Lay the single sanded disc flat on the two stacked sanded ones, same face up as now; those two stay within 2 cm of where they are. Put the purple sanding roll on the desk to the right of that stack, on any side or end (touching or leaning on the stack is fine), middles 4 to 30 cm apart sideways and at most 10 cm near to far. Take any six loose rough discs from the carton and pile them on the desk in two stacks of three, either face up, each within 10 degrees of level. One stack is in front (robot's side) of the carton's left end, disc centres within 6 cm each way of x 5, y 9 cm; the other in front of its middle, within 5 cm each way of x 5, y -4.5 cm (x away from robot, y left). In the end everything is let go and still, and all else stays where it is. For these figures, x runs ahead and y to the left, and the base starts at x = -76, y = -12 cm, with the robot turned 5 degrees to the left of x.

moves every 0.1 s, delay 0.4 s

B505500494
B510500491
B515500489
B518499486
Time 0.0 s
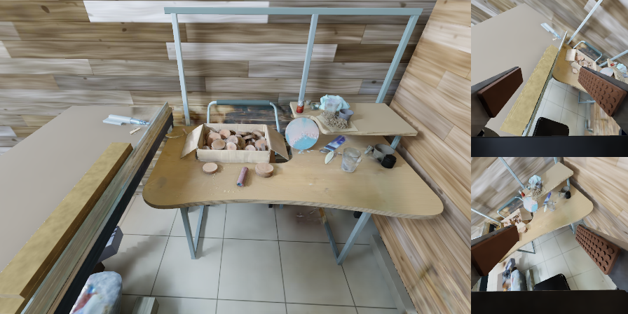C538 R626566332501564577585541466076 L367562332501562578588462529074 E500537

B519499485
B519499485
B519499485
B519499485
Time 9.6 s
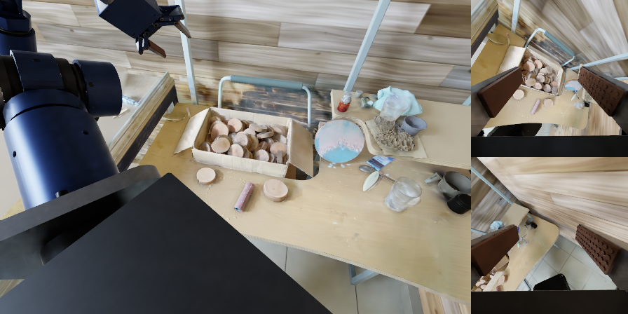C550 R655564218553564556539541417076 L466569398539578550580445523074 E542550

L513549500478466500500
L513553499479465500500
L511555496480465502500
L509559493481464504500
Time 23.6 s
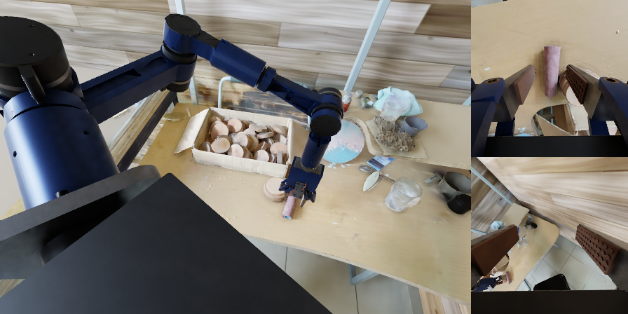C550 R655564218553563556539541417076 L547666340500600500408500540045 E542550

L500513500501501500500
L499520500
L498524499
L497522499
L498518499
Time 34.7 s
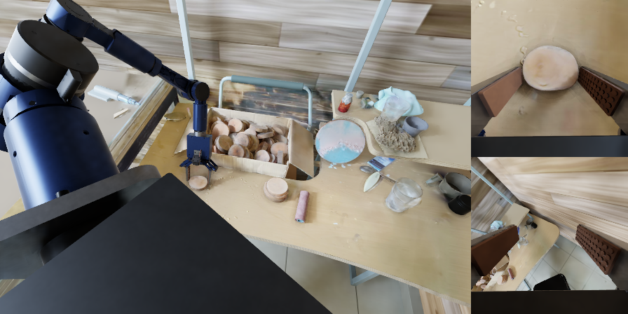C550 R655564218553563556539541417076 L465681368492587452401500516074 E542550

L507479508505503498500
L513474514509505495500
L524470525515510491500
L532469534520514488500
L537468537521515486500
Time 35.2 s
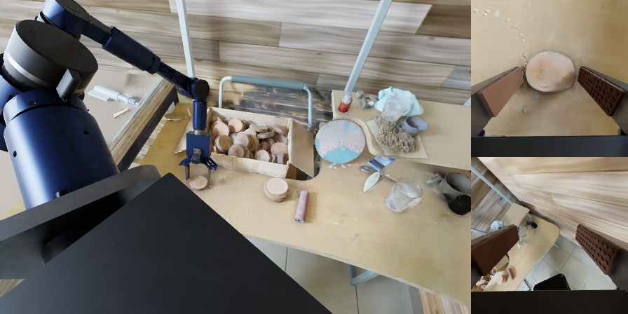C550 R655564218553564556539541417076 L466677368492588453402500518074 E542550

L537470539522515486500
L539475541523515486500
L540479542522515487500
L538484538520514488500
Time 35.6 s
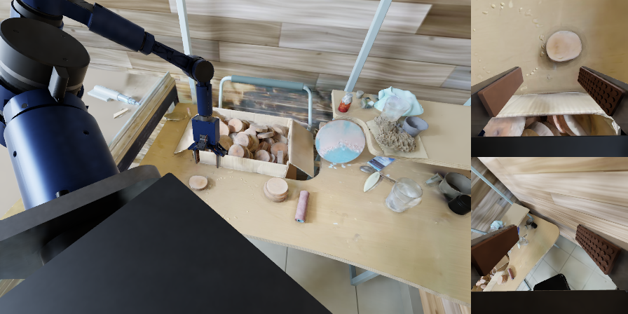C550 R655564218553564556539541417076 L479663381502598480408509538074 E542550

L535489534518512489500
L526500525512508493500
L518510516507505496500
L510513507503503498500
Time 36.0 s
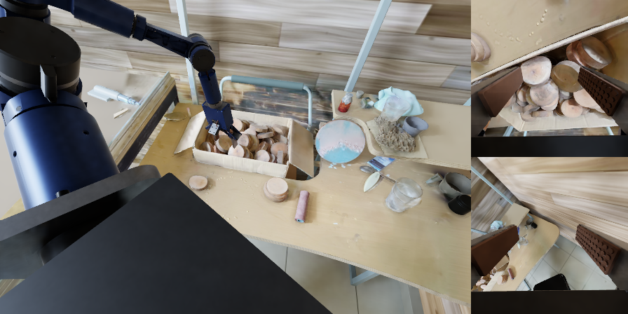C550 R655564218553564556539541417076 L495655397518598507420511558074 E542550

L504512502
L501506500
hold
hold
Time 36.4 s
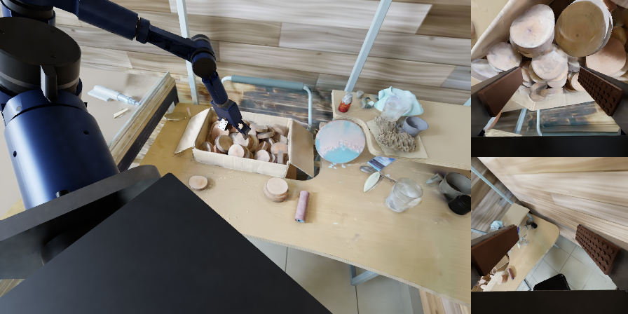C550 R655564218553564556539541417076 L505656407530593520428508569074 E542550

hold
L502505501
L504510502
L504514502500499501500
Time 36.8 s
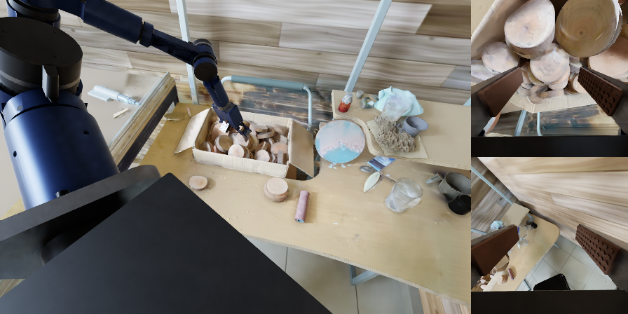C550 R655564218553564556539541417076 L506658407530593520428508569074 E542550

L504515502
L504513501
L503511501
L503509501
L503508501
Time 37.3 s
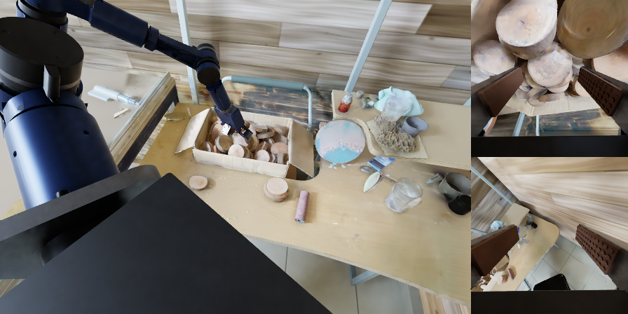C550 R655564218553563556539541417076 L507663408529594520428508568074 E542550

L501504501500500500482
L500501500500500500482
L500500499500500500487
L500500500500500500487
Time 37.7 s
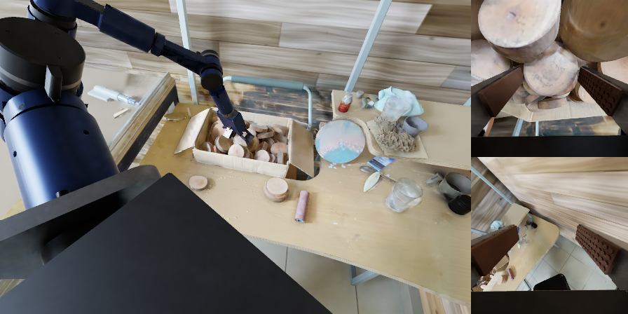C550 R655564218553563556539541417076 L509667409529594520428508569074 E542550

L500500500500500500487
L502495503
L505491506
L507488508
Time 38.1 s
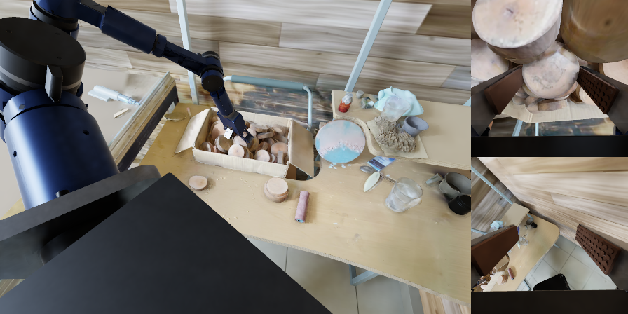C550 R655564218553563556539541417076 L509667409529594520427508568070 E542550

L508485509
L506480507
L503476504
L502481502
L501486501
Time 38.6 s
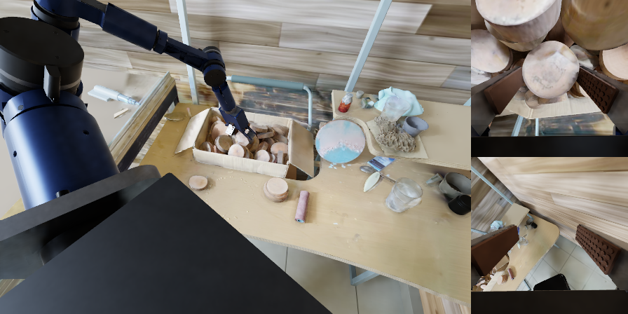C550 R655564218553563556539541417076 L511664411529594520427508568070 E542550

L500493501
hold
hold
hold
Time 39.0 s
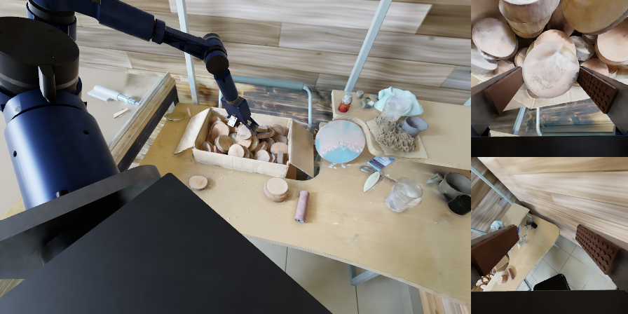C550 R655564218553563556539541417076 L512655413529594520427508568070 E542550

L499496493498499501490
L497493487496496502490
L494486474492492505490
L491480463487489507490
L491492453483485508490
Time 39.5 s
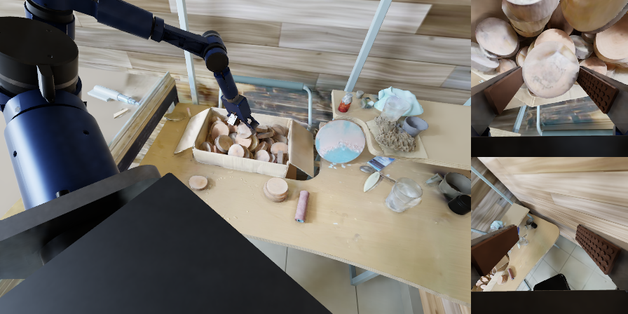C550 R655564218553563556539541417076 L512654412528594519427508568070 E542550

L489506446481482509490
L488521447481483510490
L489532450481483510490
L489538451482483509490
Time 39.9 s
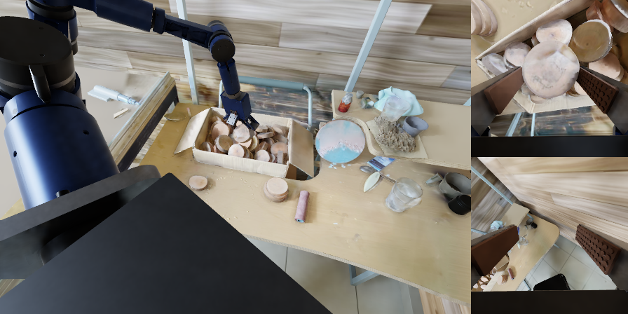C550 R655564218553563556539541417076 L507649397516599505415511551070 E542550

L488541453482484509490
L489537458484486508490
L490533464486488508490
L493528476491492505490
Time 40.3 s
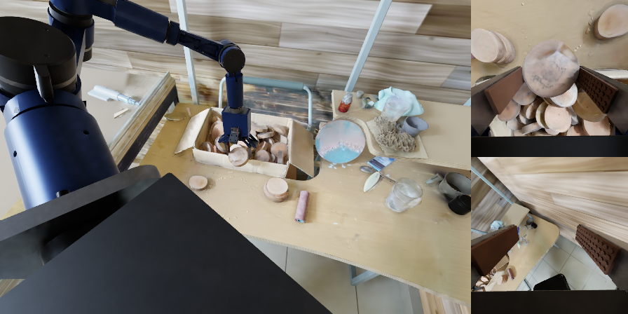C550 R655564218553563556539541417076 L502661374504598479403508523070 E542550

L497525488496496502490
L498517493
L500510499
L500505500500500500514
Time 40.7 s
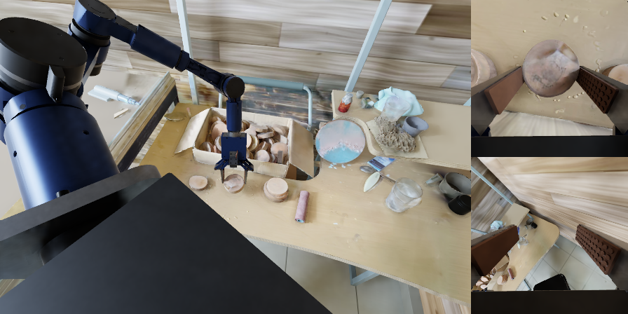C550 R655564218553563556539541417076 L499674360499592461400502506070 E542550

L500502500500500500507
L500501500500500500505
hold
hold
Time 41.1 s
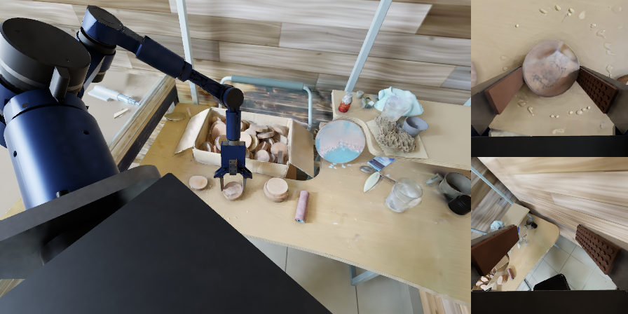C550 R655564218553563556539541417076 L498680358499591459400500503070 E542550

hold
L500493500
L500486500
L499475509502497503500
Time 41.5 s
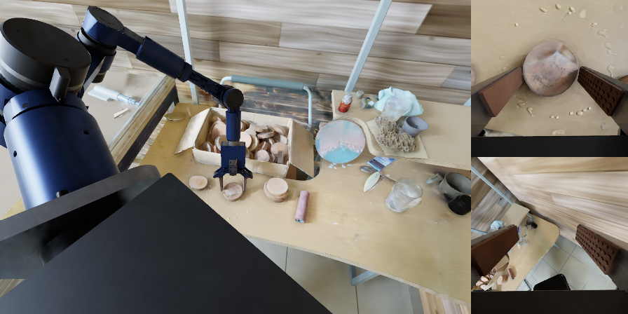C550 R655564218553563556539541417076 L498681358499591459400500502074 E542550

L498466519504494506500
L500460533506491509500
L499459543508489512500
L500466552509488513500
L500475555509487512500
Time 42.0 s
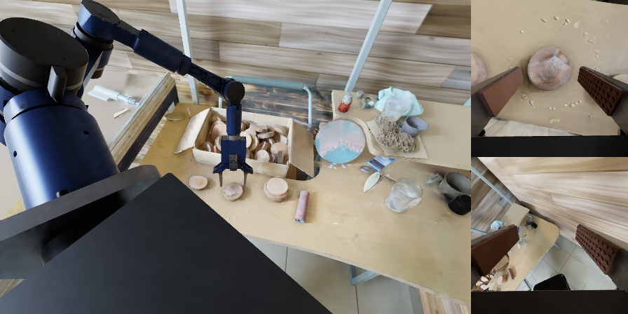C550 R655564218553563556539541417076 L497671361496592461400495498074 E542550

L499484557509487512500
L498492558509488512500
L498497550507490511500
L499498542506491509500
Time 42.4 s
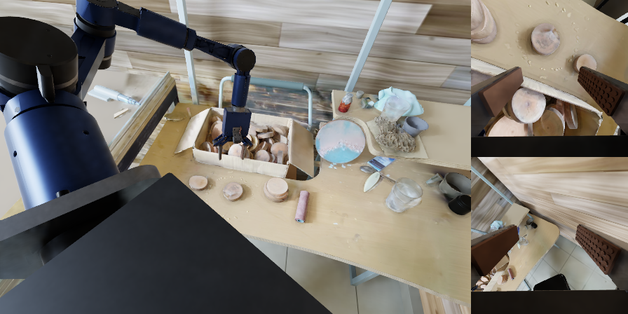C550 R655564218553563556539541417076 L496657380485594470404479480074 E542550

L498506526504494506500
L496514514502497504500
L495514504
L496512498
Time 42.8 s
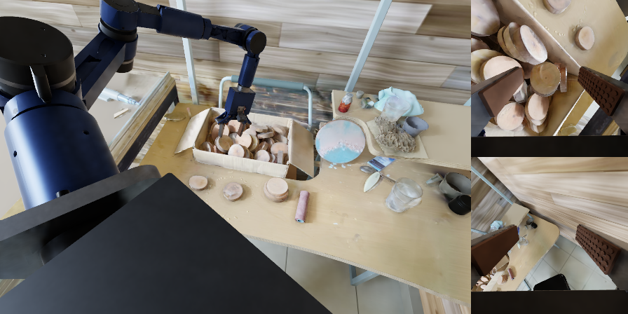C550 R655564218553563556539541417076 L494653405472594478415465459074 E542550

L498506499
hold
hold
hold
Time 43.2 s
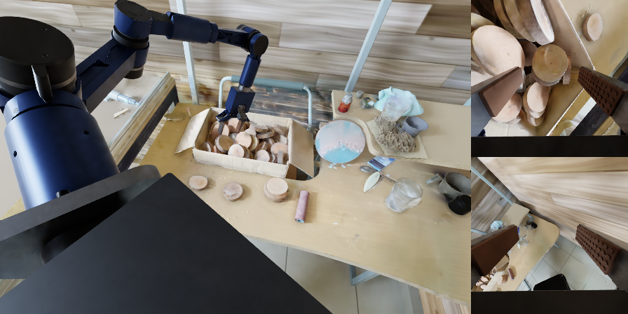C550 R655564218553563556539541417076 L493658409469593479418463456074 E542550

L498506498
L497511498501499499500
L495513497
L494514496
L495513497
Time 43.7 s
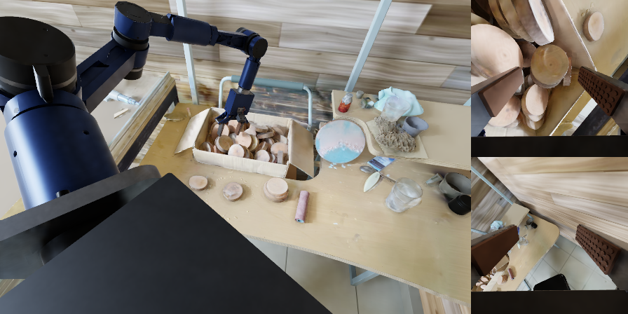C550 R655564218553563556539541417076 L493660408469593479418463456074 E542550

L496511498
L497509498
L497508498
L498504499501500500481
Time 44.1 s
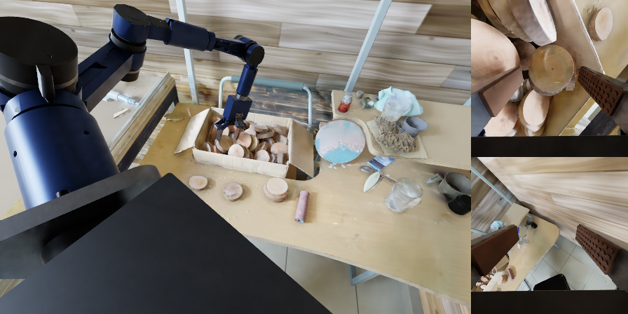C550 R655564218553563556539541417076 L491665407470593480418464455074 E542550

L500501500501500500481
L500500500500500500486
L500500500500500500487
L500500500500500500487
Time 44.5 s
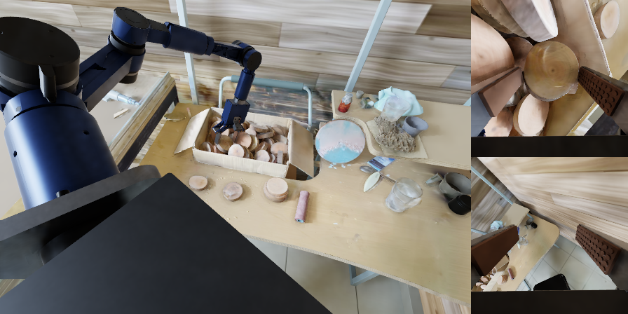C550 R655564218553563556539541417076 L490669406470593480418464455070 E542550

L500500500500500500487
L499493502
L498487504
L499477504
L500469502
L501477502
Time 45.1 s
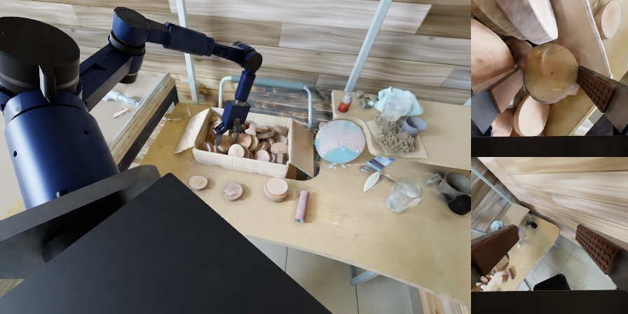C550 R655564218553563556539541417076 L489668406470593481418465455069 E542550

L501486502
L501493500
L500499500
hold
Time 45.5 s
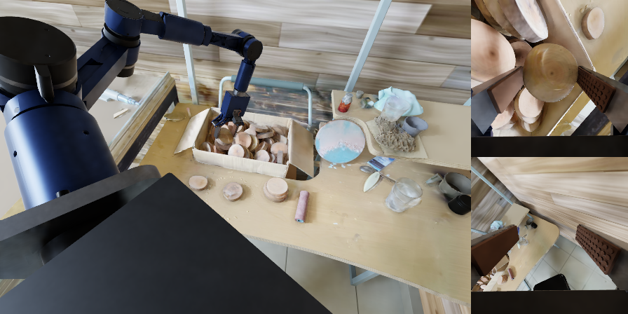C550 R655564218553563556539541417076 L489659407470594481418465456069 E542550

hold
L497499494499501499490
L494498488498502497490
L485497474496505493490
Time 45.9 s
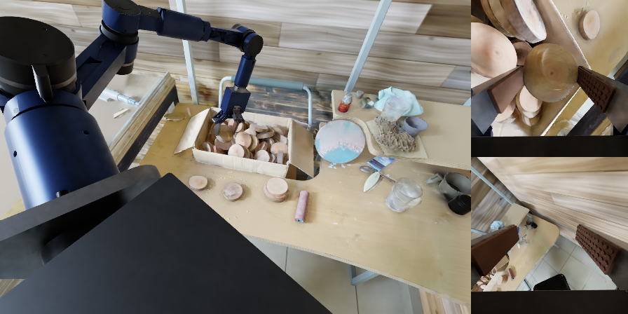C550 R655564218553563556539541417076 L489656407470594481418465455069 E542550

L477497462494508489490
L471503454493510487490
L469509452492510486490
L468519452492511486490
L470526455492510486490
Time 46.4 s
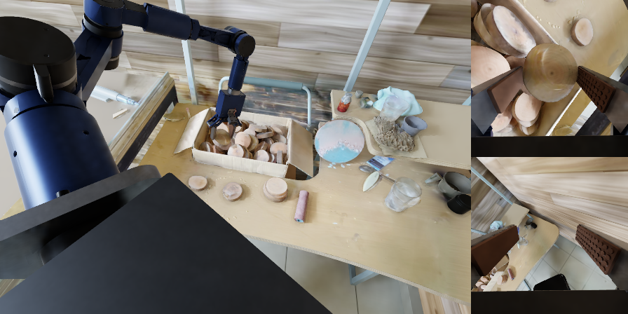C550 R655564218553563556539541417076 L484655396479595477411471465069 E542550

L473527460493508489490
L476525467494507491490
L485523479496505494490
L490523489498502498490
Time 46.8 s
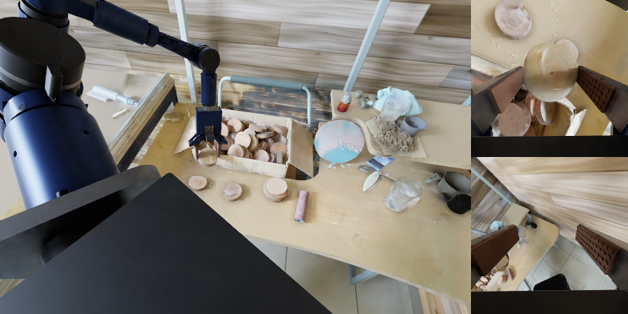C550 R655564218553564556539541417076 L472663376496595468402490484069 E542550

L496516495
L498510498
L500505499500500500514
L500502500500500500508
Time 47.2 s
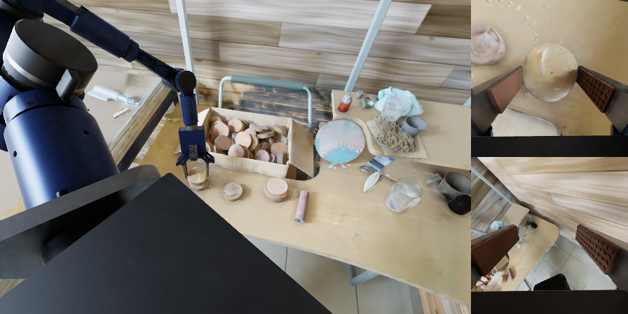C550 R655564218553564556539541417076 L465673367503593462400500492068 E542550

L500501500500500500507
hold
hold
hold
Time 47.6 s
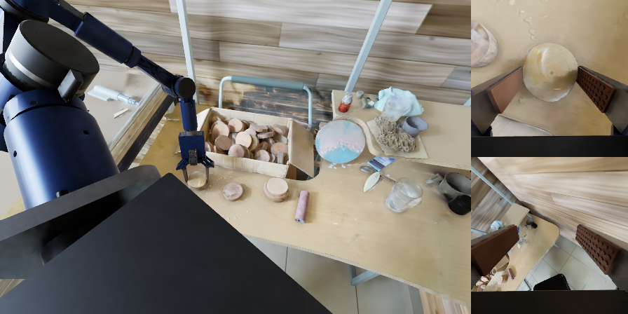C550 R655564218553564556539541417076 L465676366503592462400500492070 E542550

L500492500
L500484500
L508481507506503497500
L517479514513506494500
L527479521520509490500
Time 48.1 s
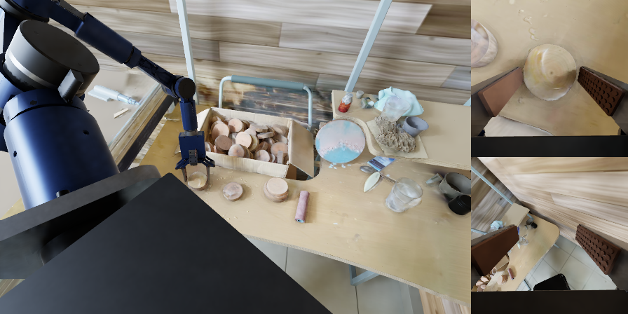C550 R655564218553564556539541417076 L465675366503592462400500492074 E542550

L535480526526512487500
L538479528528514487500
L538478527528514487500
L536480525526513487500
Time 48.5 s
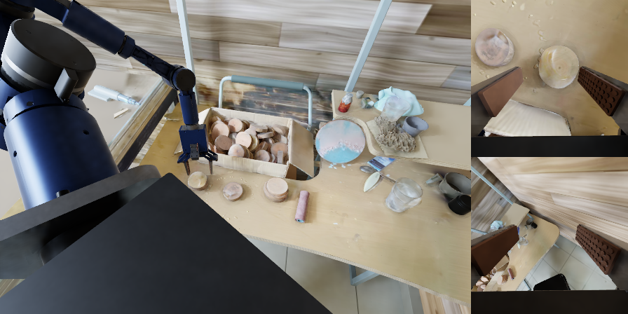C550 R655564218553564556539541417076 L472667371509597479400509501074 E542550

L533481523524513488500
L526493519518509492500
L522504513511506495500
L514509508506504498500
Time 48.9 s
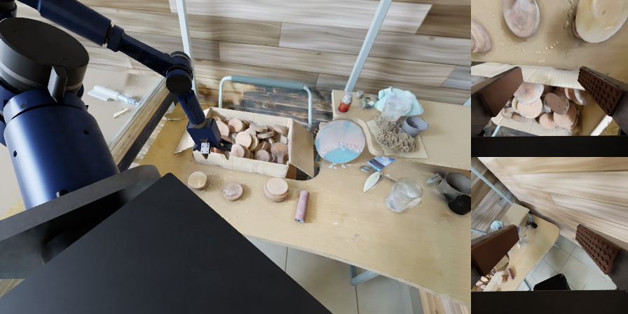C550 R655564218553564556539541417076 L487659383525596513406522524074 E542550

L507511504
L504507501
hold
hold
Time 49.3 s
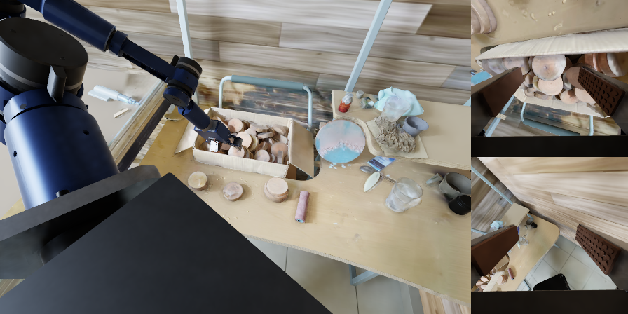C550 R655564218553564556539541417076 L498657391539587531412525541074 E542550

hold
L502505502
L504510503
L505512504
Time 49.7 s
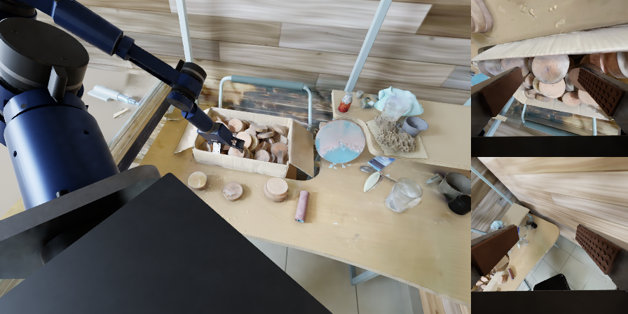C550 R655564218553564556539541417076 L499659391539587531412525542074 E542550

L505513504
L505512504500501501500
L505511503
L504509503
L503507502
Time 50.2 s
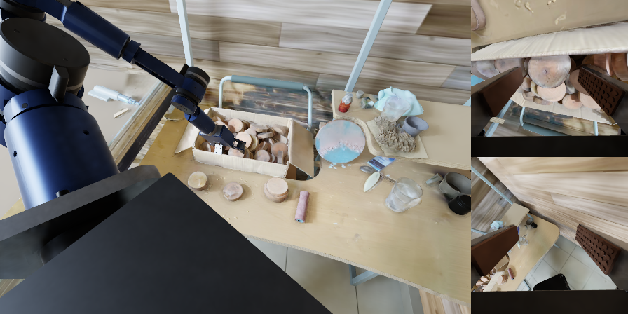C550 R655564218553563556539541417076 L501664393539587531412524541074 E542550

L501504501500500500480
L500501500500500500480
L500500500500500500485
L500500500500500500487
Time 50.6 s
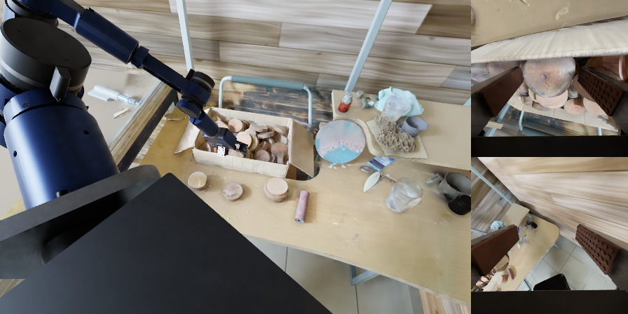C550 R655564218553563556539541417076 L502668394538587531412524542074 E542550

L500499499500500500487
L500499500500500500487
L500492500
L501485501
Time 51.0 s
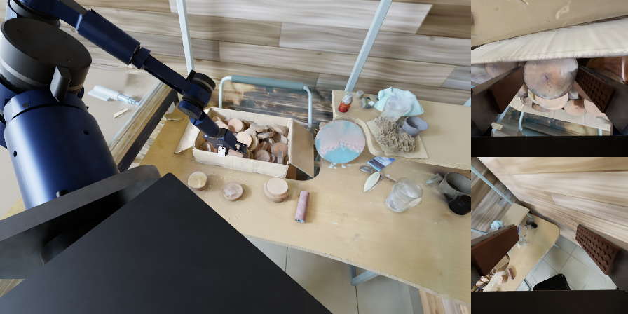C550 R655564218553563556539541417076 L503668395538587531412524542069 E542550

L501476502
L500469501
L500475502
L501484502
L500493501
hold
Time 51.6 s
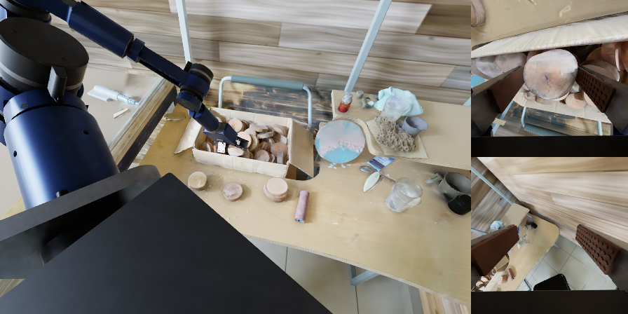C550 R655564218553563556539541417076 L503660394538587530413524542068 E542550

hold
hold
L500501494498501502490
L499502488495501504490
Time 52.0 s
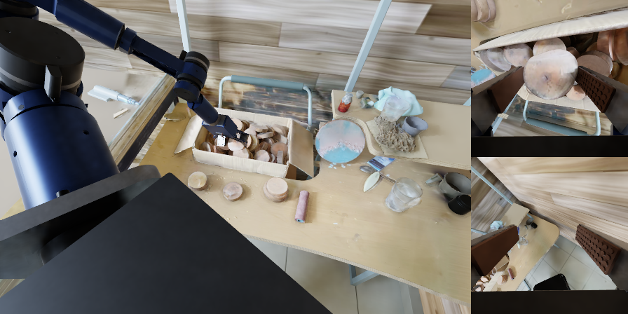C550 R655564218553563556539541417076 L503655395539587531412524542068 E542550

L498503475489502509490
L497504465484504514490
L497509458480504517490
L498514454478505519490
L499520455478505519490
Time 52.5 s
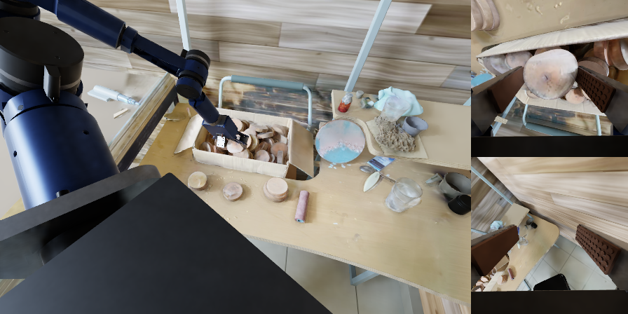C550 R655564218553563556539541417076 L501656389531592522411520542068 E542550

L498525456478505519490
L498525465482504516490
L499524467484504514490
L499522480490503509490
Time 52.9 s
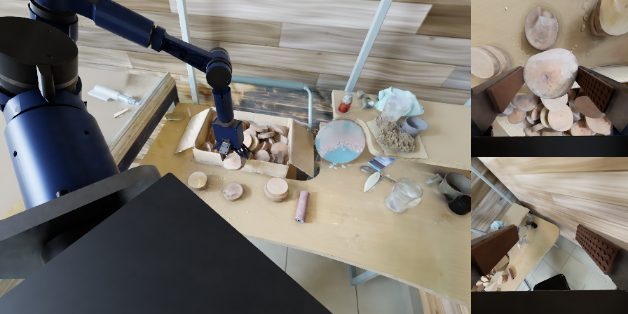C550 R655564218553563556539541417076 L499661370504599490411508544068 E542550

L501521490495501504490
L500514494
L500510498
L500505500500500500514
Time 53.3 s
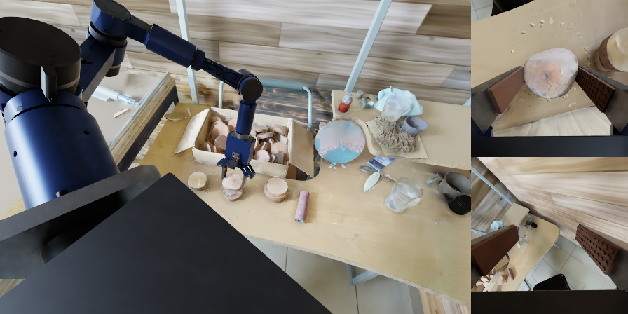C550 R655564217553563556539541417076 L498672357483593468413500549068 E542550

L499501500500500500508
L500500500500500500507
hold
hold
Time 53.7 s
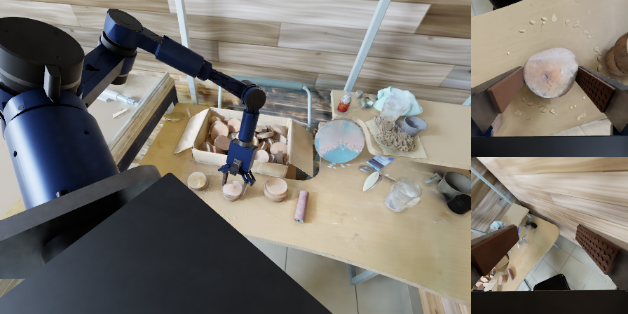C550 R655564218553563556539541417076 L498676356481592467412500548069 E542550

hold
L500493500
L500486500
L506480508502502496500
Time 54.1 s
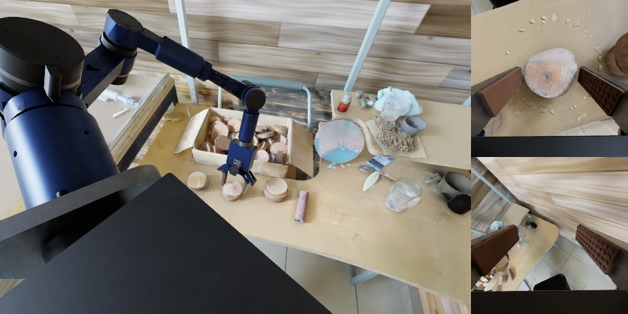C550 R655564218553563556539541417076 L498676356481592467412500548074 E542550

L512475517504503492500
L521472530507506487500
L529471541510508482500
L533476547511508480500
L533481548511508481500
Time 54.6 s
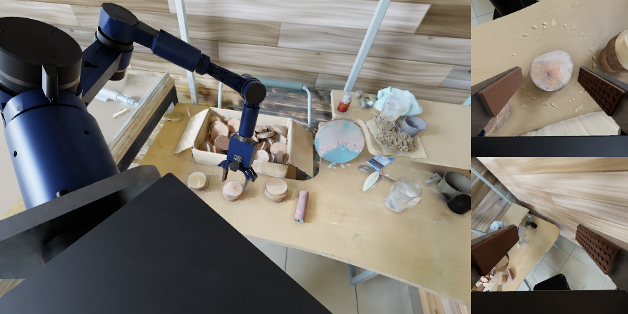C550 R655564218553563556539541417076 L499670358484594468414502550074 E542550

L530489545510507483500
L527496541509507484500
L520507527506505490500
L514515515503502495500
